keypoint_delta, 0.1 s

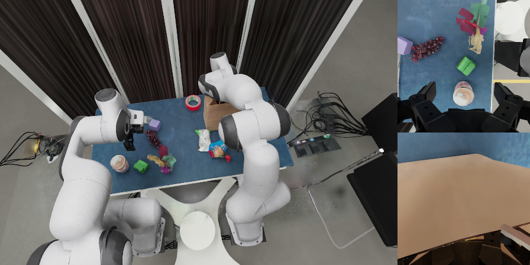R 159 1017 706, 25 94 -23, 97 -25 6, 44. L -315 888 433, 0 100 -3, 11 -3 -99, 85. Camera 1202, -1 88 47, 100 2 0

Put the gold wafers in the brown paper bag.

R500500500484503499516495501
